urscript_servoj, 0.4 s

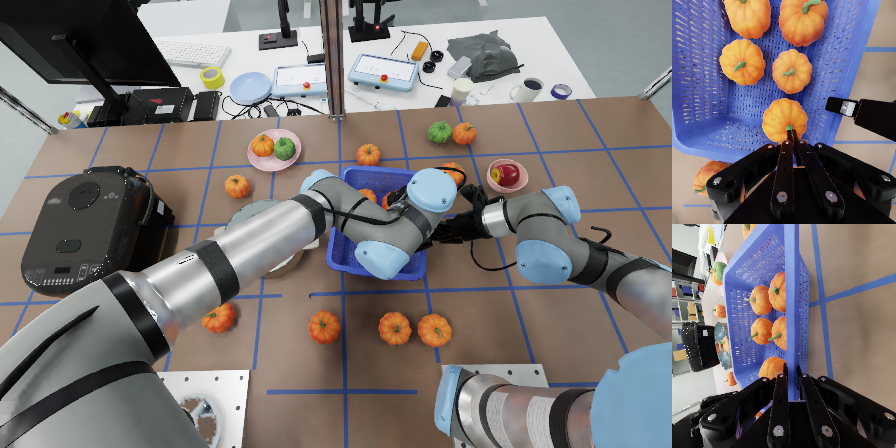R joints 66 -86 134 -125 -49 -19, 441 -229 104, 11 66 -74, -13 -73 -67, 14. L joints -132 -118 -89 -62 91 -43, 393 -159 119, 0 -1 -100, 1 -100 1, 4. Camera 158 -17 806, 43 3 -90, -2 -100 -5
servoj([1.1535, -1.5093, 2.3403, -2.1867, -0.8494, -0.3308]) # right
rq_move(215) # right
servoj([-2.3118, -2.0561, -1.5570, -1.0871, 1.5840, -0.7567]) # left
rq_move(244) # left

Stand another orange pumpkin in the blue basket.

rq_move(255) # right
servoj([-2.3094, -2.0759, -1.5769, -1.0481, 1.5840, -0.7562]) # left
rq_move(254) # left
